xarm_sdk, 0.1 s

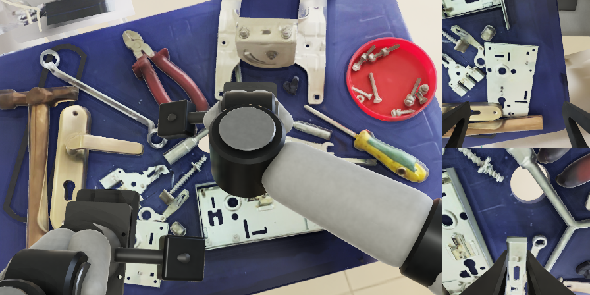R 474 40 50, 3 1 -100, 100 1 3, 17. L 308 186 123, 1 1 -100, -100 -1 -1, 89. Camera 292 30 674, 26 7 -96, 5 -100 -6
right.set_servo_cartesian([474.4, 39.9, 50.5, 178.3, -0.4, 90.4])
right.set_gripper_position(159)
left.set_servo_cartesian([307.8, 186.2, 123.0, -179.2, 0.8, -89.6])
left.set_gripper_position(844)

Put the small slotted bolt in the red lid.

right.set_servo_cartesian([468.0, 38.6, 58.0, 179.8, -0.3, 90.3])
right.set_gripper_position(0)
